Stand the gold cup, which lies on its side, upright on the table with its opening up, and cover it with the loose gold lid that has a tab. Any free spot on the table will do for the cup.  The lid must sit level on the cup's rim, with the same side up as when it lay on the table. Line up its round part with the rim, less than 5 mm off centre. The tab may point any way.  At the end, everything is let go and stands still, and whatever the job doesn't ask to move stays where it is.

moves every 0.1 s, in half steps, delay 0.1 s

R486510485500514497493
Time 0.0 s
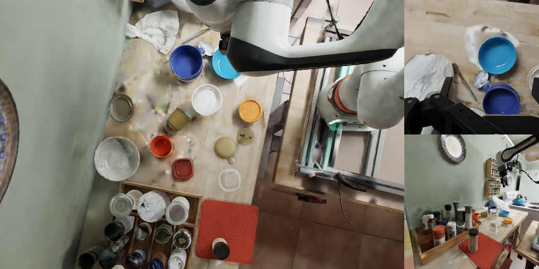C584 R519713341521596520493522403088e620633306

R471522472498528496493
R459532458497542493495
R448534453496550492500
R447534454495556489500
R447530457495558489500
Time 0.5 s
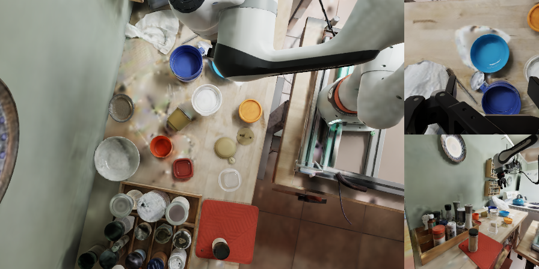C584 R515719336525595515475522406081e613633307

R450528459497558488500
R454526462497558488500
R455524463495558489500
R457524464495560489500
R460524466495560489500
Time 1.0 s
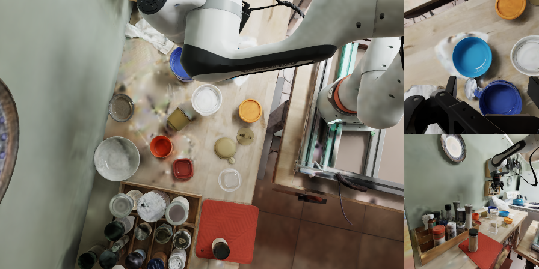C584 R507726329533594503445522419081e599634310

R463524466495558489500
R463524466495558486500
R463524466495558486500
R465524467494558488500
R463524469495558489500
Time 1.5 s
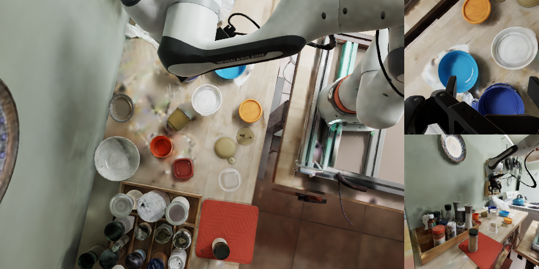C584 R501733323537592489422524443081e589636313

R465524470495558489500
R464526471495558489500
R461530472496560492500
R459532475496560492500
R459534475497560493500
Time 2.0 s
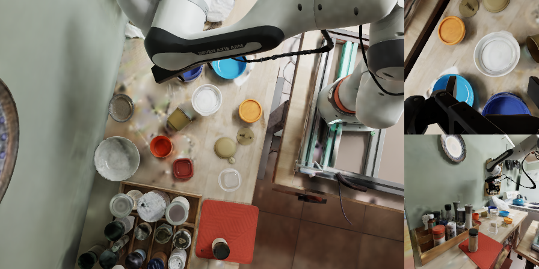C584 R496739317536590474409529472081e582639315

R460536476497558493500
R462538475497558493500
R466540475496560492500
R469542475496560492500
R472544475497560493500
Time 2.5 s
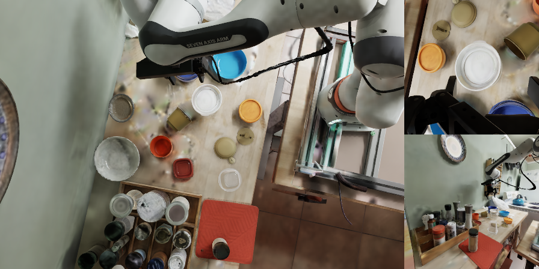C584 R490746313529587461406533504081e578641316

R473546476497560493500
R474546474497560493500
R476548475496560492500
R479550475496560492500
R479554475497560490500
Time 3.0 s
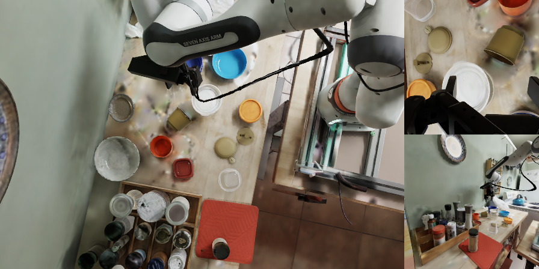C584 R485755308518586451415538536081e576642317

R480558476499558492500
R487542481499542494500
R488538482499536494500
R490534483498534496500
R489532485500534497500
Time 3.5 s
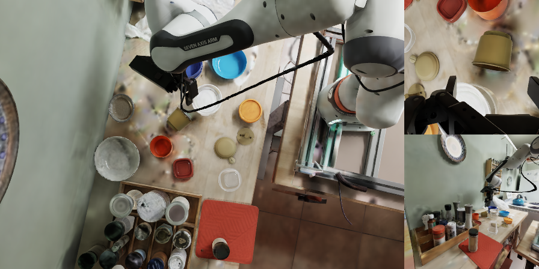C584 R482765305507584447429542557081e575643317

R491530486500530497500
R494520488500522497500
R494516488500516497500
R493514490500512500500
R493516490500510500500
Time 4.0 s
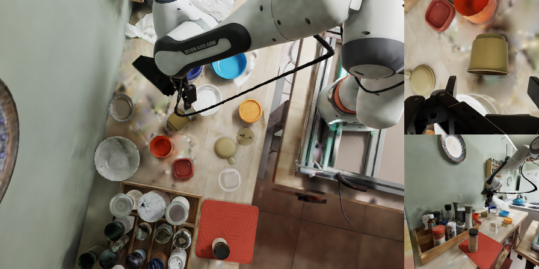C584 R481770304502584446438543565081e574643317

R493518490500510500500
R494518488500510500500
R493516490500510500500
R494510491500508500500
R493504493500508500500
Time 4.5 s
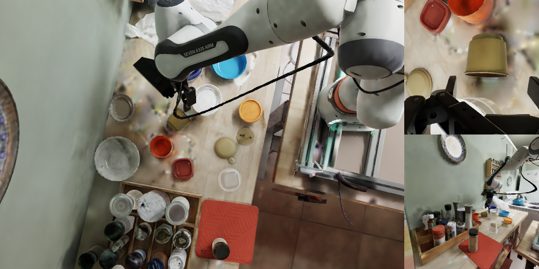C584 R481773303501584446440543567081e572644317

R493500493500506500500
R493498493499506502500
R495498494499506502500
R496498495
hold
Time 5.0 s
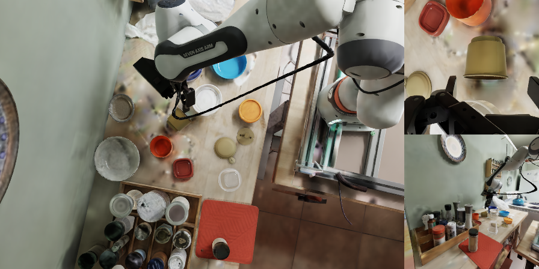C584 R480773302500584446441544568081e572644317

hold
hold
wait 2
R501520481
R500540466500502500500
R500542466
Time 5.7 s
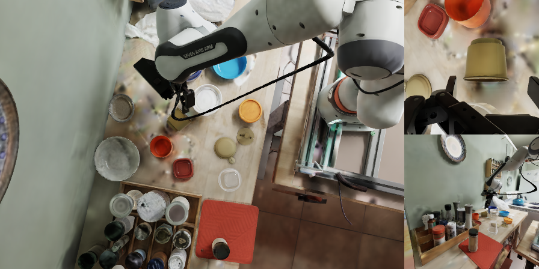C584 R480774301499584446442543569081e572644316

R499552467
R496554475
R494552481
R493548483
R493534490
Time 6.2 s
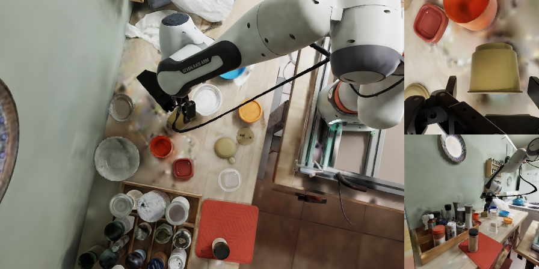C584 R481782295499584446444544570081e569646315

R491530491
R490524493
R490524493
R490526490498496503500
R490528490498496503500
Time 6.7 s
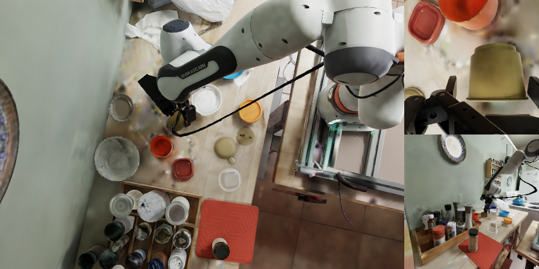C584 R481786293499584446445544571081e566648315

R491528491498494503500
R491522496499494504500
R490516497499494504500
R488510499499494504500
R488508499498494503500
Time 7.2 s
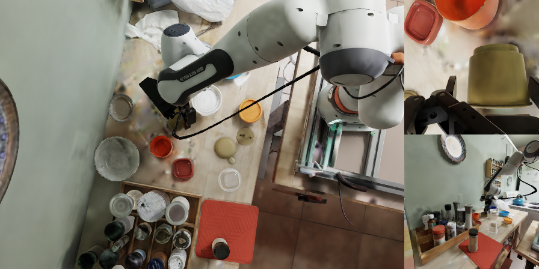C584 R481788292499585447445544571081e564649315

R488508499498494503500
R488508499498494503500
R490508500498494503472
R491506499498496503472
R496504499499498502460
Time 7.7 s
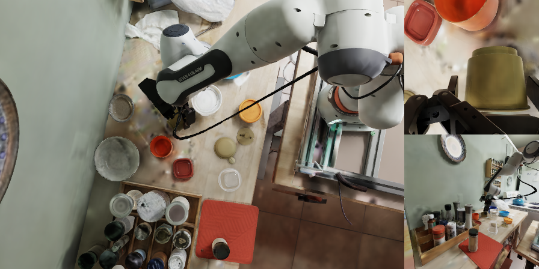C584 R480789292498584446443543570073e564649315

R497500500500498500460
R502500501498500499460
R502500501498500499460
R504500501
R504500501
R504500501
R504500501
R504500501
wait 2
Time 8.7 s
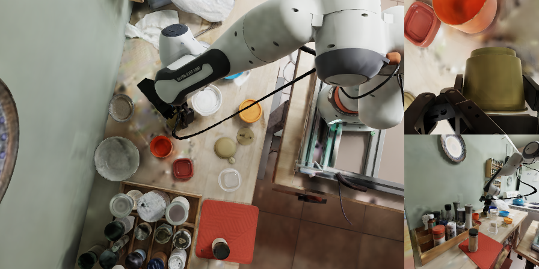C584 R479789292498584446443544569067e563650315

hold
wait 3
R498482506503498500490
R497462510
R492446521516488499490
R489432532530478497490
